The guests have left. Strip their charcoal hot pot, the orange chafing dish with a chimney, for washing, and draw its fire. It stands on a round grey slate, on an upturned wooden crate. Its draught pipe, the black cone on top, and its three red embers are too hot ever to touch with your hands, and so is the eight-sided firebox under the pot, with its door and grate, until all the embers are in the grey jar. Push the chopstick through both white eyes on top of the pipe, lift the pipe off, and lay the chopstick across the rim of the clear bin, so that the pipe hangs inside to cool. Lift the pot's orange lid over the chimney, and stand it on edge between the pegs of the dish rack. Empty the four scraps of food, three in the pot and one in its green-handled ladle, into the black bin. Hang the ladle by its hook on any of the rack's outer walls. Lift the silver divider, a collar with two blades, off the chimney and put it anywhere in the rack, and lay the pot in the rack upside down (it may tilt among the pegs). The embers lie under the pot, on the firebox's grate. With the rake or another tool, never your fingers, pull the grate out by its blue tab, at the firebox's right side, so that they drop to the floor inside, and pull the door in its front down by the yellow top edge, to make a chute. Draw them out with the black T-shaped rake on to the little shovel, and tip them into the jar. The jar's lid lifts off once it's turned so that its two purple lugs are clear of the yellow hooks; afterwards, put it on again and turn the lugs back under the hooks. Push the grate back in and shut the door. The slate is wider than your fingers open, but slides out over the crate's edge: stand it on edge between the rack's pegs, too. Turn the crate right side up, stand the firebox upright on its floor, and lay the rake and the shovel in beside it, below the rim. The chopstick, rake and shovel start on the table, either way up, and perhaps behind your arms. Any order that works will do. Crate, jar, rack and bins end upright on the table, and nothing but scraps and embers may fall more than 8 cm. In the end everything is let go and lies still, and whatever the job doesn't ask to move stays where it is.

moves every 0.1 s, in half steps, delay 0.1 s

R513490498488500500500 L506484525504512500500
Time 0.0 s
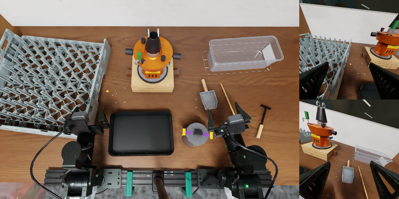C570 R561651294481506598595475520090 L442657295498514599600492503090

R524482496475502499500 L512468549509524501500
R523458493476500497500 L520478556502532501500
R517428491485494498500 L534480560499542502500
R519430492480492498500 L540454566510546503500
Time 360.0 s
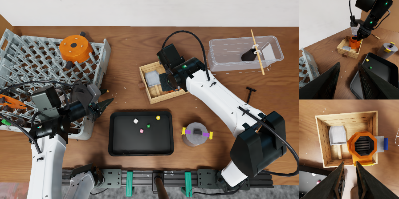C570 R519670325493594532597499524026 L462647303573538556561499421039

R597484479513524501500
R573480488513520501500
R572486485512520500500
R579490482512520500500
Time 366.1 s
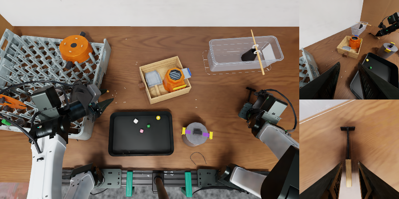C570 R608692305526580555591500458034 L462647303573538556561499421039

R496534500492498505500
R496526500495496504500
R496518500
R494514499
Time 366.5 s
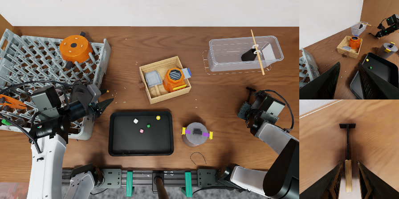C570 R608695305525580554591500458034 L462647303573538556561499421039

R495516497496498502500
R495516497496498502500
R495512497
R496506500
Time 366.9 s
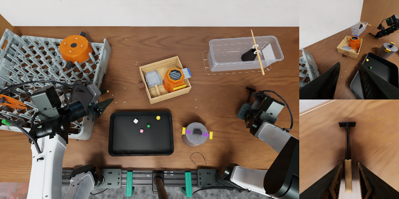C570 R608696305525581553591500458034 L462647303573538556561499421039

R497502501
R497502501
R497502501
R497502501
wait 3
R497502501499498502465
R498502499499498502465
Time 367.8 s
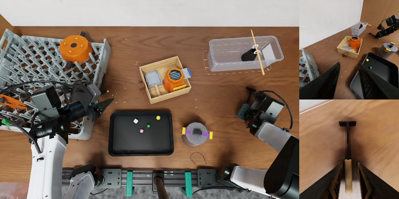C570 R608696305524581554591500459024 L462647303573538556561499421039

R501502498498500499488
R504502498498502499487
R504502498498502499487
R501452503499502497490
R499402509503502495490
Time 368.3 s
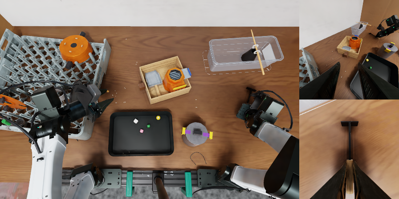C570 R607696305523581553592501460013 L462647303573538556561499421039

R474366520506502494490
R454344542513502489490
R443358552518502490490
R444386543516508493490
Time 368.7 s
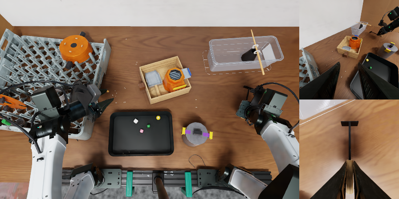C570 R599683304519586548593500464013 L462647303573538556561499421039

R445410533512510496490
R462426528512512496490
R458426531514512497490
R448428529511510497490
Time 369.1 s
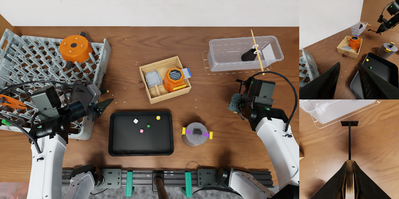C570 R588675307518587546594499465013 L462647303573538556561499421039

R434428533510508499490
R453436532511510497490
R451444531510510499490
R443446529507510500490
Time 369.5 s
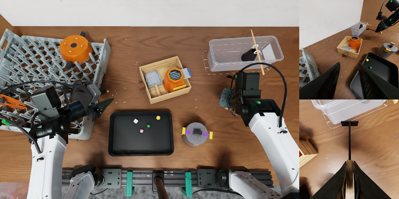C570 R577670309517588544594498467013 L462647303573538556561499421039

R430442531509508501490
R446444531512510500490
R446446528511510502490
R439448528509510501490
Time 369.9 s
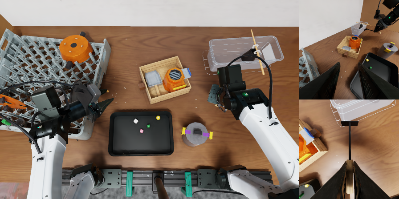C570 R566666311516590541595497468013 L462647303573538556561499421039

R423446531510508503490
R440450530512508503490
R441452528511510504490
R435454526508508502490
